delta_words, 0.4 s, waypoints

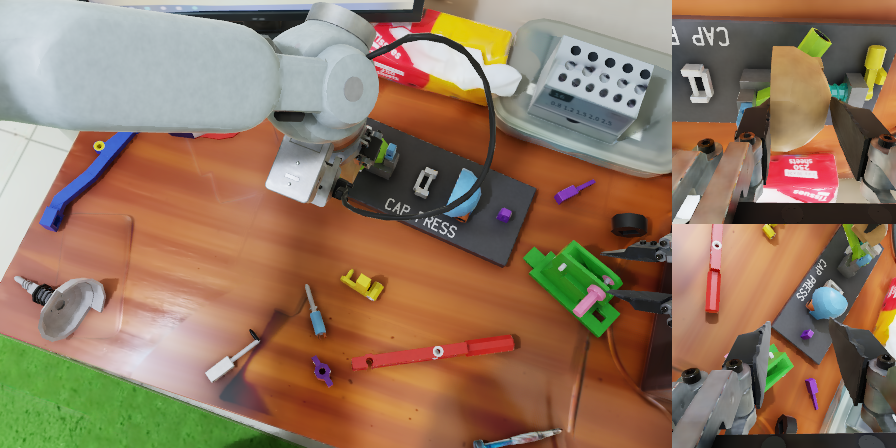R 269 595 141, -54 79 30, -18 -45 87, 36. L 17 737 331, 12 97 23, -91 1 42, 36. Camera 842, 0 95 31, 100 0 0

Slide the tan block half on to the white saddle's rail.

R right 0 open 1 L right 3 down 1 away 7 tipaway 0 close 36
